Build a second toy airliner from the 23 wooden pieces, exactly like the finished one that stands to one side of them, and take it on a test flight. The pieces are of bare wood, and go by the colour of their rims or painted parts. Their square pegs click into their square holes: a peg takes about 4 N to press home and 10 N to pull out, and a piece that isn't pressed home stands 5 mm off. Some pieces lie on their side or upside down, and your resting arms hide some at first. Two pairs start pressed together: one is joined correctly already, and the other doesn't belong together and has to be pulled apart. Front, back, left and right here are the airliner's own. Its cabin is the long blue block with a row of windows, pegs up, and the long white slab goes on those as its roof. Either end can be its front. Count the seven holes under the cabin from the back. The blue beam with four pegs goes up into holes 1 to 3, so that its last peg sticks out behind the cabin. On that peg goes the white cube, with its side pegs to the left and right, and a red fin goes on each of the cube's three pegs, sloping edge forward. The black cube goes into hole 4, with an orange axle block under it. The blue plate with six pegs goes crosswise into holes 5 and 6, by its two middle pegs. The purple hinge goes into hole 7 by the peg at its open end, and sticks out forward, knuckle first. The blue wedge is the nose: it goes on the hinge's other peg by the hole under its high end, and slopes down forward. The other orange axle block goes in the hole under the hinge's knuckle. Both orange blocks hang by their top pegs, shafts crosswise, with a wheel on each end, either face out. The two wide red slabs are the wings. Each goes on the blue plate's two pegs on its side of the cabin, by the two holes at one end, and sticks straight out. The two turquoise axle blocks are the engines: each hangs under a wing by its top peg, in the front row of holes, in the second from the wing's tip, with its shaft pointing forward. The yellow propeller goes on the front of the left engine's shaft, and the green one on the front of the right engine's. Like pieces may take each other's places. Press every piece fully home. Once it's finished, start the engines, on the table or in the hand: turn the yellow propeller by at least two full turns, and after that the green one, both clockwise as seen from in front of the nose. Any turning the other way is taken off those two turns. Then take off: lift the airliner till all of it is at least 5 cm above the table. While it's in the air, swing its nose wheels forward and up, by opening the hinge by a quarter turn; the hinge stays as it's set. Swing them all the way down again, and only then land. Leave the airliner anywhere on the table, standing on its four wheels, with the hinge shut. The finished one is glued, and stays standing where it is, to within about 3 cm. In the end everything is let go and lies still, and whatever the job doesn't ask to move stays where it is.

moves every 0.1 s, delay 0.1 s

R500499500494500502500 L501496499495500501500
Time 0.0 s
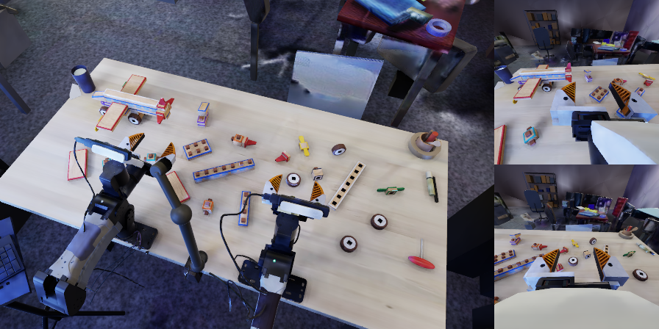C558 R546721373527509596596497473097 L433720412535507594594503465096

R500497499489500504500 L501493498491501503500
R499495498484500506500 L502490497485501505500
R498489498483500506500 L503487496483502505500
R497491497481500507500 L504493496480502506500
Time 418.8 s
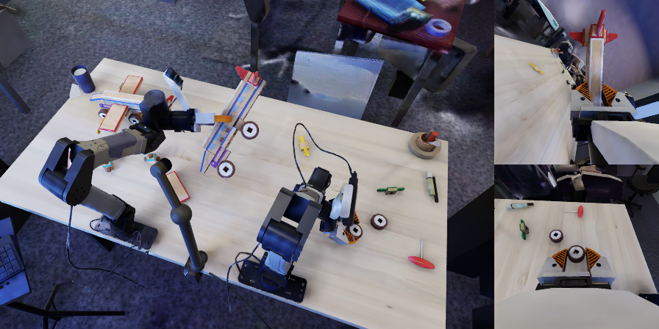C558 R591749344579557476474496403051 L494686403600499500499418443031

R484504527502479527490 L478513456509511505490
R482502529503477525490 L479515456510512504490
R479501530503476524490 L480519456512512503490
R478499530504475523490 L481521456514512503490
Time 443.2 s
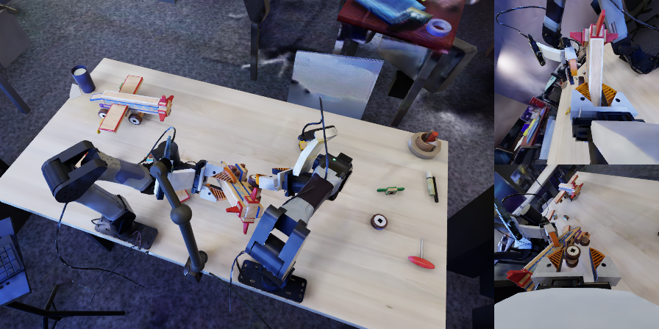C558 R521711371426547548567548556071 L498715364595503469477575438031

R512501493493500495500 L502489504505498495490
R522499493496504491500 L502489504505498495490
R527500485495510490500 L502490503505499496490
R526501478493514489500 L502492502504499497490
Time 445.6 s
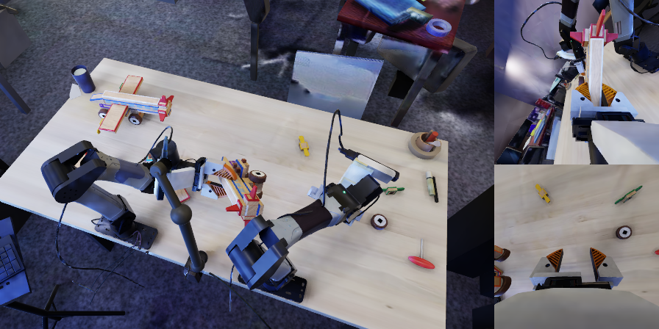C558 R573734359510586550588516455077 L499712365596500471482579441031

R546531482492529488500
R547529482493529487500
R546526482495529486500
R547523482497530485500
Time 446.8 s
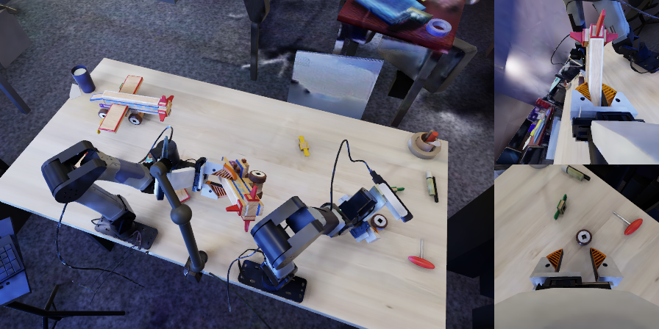C558 R604755355559574532544504410077 L499712365596501471481579441031

R515494487500511490500 L509506510499496502490
R509497486498509493500 L511506511499495502490
R504503484496508496500 L510506511499495502490
R502505483495508497500 L509504508500496501490
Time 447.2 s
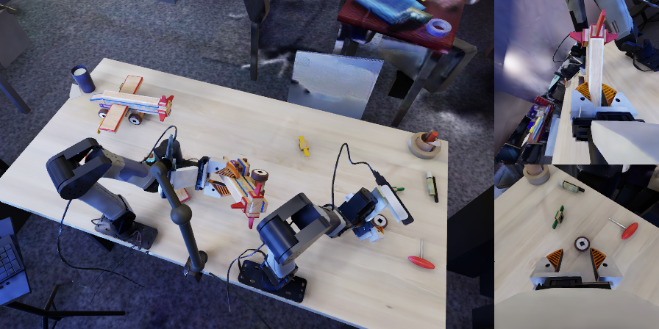C558 R608753356566568532540505408077 L501714368596502474482577439031

R501505484495507498500 L508504507500496501490
R502503487496506498500 L507504506500497501490
R503500492497504498500 L507503505501497501490
R502500495498502498500 L507502504
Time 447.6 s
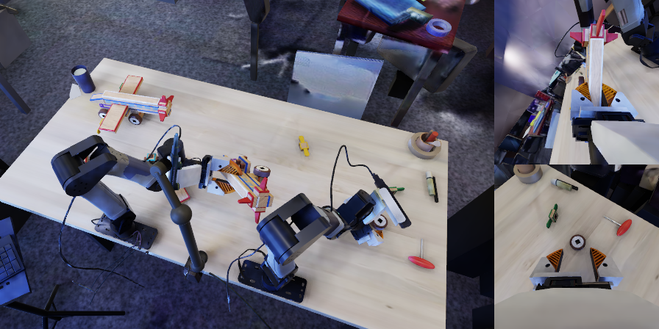C558 R608754353568568527535502406077 L503716371598504479483576437031

R501500498 L507501503501498501490
L505501500
L503500497
R499500502 L502500495
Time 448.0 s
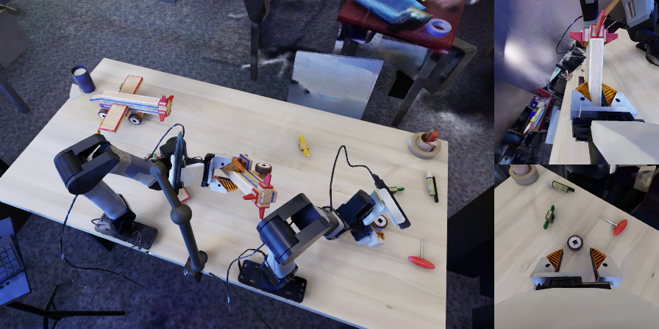C558 R609754352570567525533501406077 L504717374598505482484575436031

R499501502 L502499494
R499501501 L501499494
L501498494502502499490
L501498495
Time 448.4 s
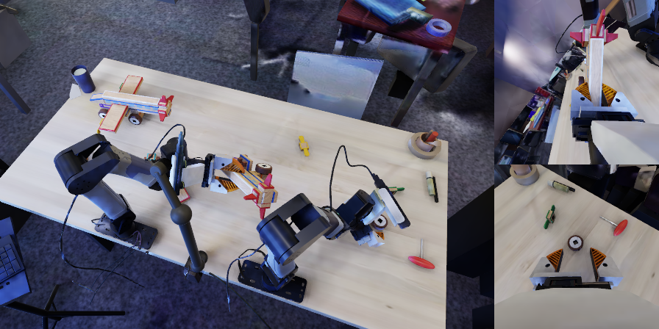C558 R609754352570567525533501406077 L505717373598506482484575436031

L501498497
L500498498
hold
hold
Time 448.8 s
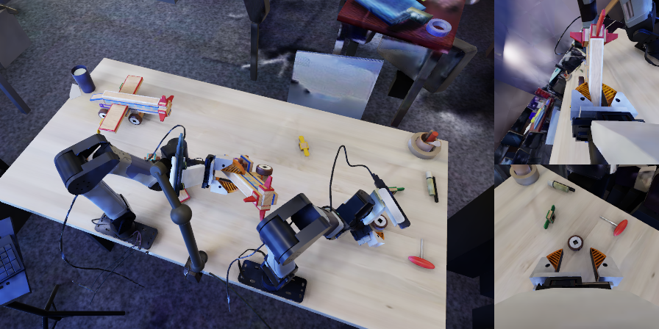C558 R609754352570567525533501406077 L505717373598506481484576437031

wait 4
R505500503501500500500
R511501505501501499500
R516503507
R519500508502501497500
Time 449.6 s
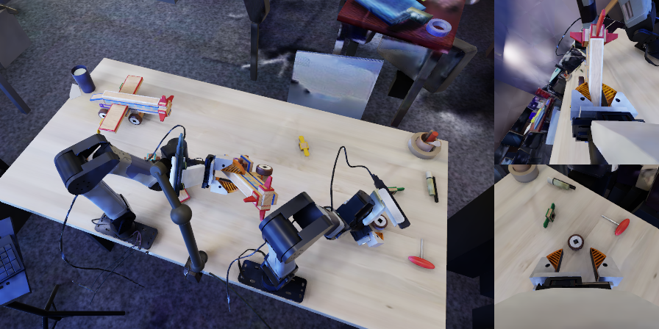C558 R609757352569569525534500406077 L505717373598506481484576437031

R522494509503501495500
R521491510504500495500
R520491509503500495500
R519493508503501496500
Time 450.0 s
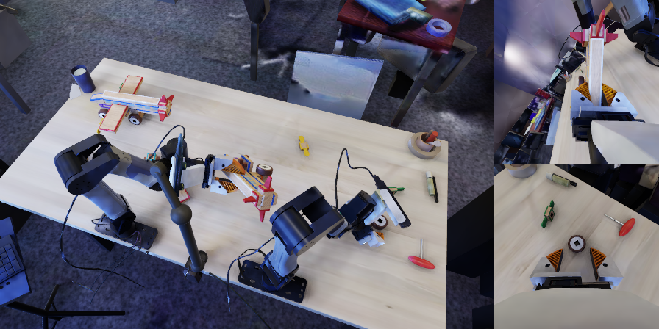C558 R611760354568569525534500406077 L505717372598505481484576438031

R518494506502501496500
R518495505502501497500
R516493504502501497500
R513493502502501498500
